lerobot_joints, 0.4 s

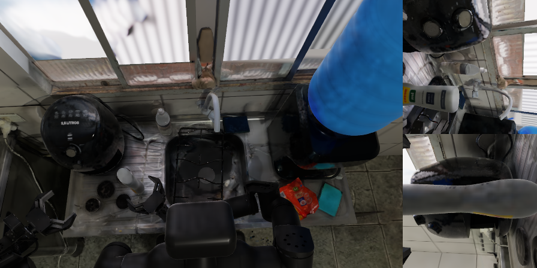R joints -40 -12 100 -108 146 2 56, 277 237 170, 68 73 2, -73 68 0, 107. L joints 54 23 67 -125 45 15 -74, 220 443 264, 72 -65 -26, -67 -74 0, 107. Camera 69 -4 1211, 36 -1 -93, -5 -100 0
{"right_j1.pos": -40.1, "right_j2.pos": -12.2, "right_j3.pos": 100.2, "right_j4.pos": -108.5, "right_j5.pos": 145.7, "right_j6.pos": 2.3, "right_j7.pos": 55.6, "right_grip.pos": 100, "left_j1.pos": 54.0, "left_j2.pos": 23.1, "left_j3.pos": 66.8, "left_j4.pos": -124.6, "left_j5.pos": 44.5, "left_j6.pos": 15.4, "left_j7.pos": -74.1, "left_grip.pos": 100}

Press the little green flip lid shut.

{"right_j1.pos": -38.8, "right_j2.pos": -13.8, "right_j3.pos": 99.5, "right_j4.pos": -110.7, "right_j5.pos": 146.9, "right_j6.pos": 1.0, "right_j7.pos": 54.3, "right_grip.pos": 100, "left_j1.pos": 54.0, "left_j2.pos": 23.1, "left_j3.pos": 66.8, "left_j4.pos": -124.6, "left_j5.pos": 44.5, "left_j6.pos": 15.4, "left_j7.pos": -74.1, "left_grip.pos": 100}
